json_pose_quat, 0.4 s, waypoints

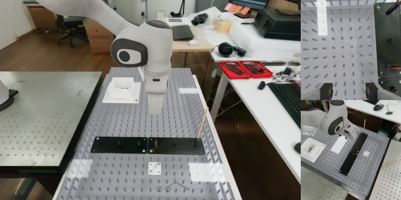R 733 87 97, 1 -2 -100, 18 -98 3, 41. Camera 829 -373 504, -19 75 -63, 97 25 0
{"arm": {"position": [0.733, 0.087, 0.097], "rotation": [0.012, 0.996, 0.091, 0.005], "gripper": 0.041}}

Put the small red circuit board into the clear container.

{"arm": {"position": [0.756, -0.013, 0.072], "rotation": [0.002, 0.993, 0.117, -0.003], "gripper": 0.042}}
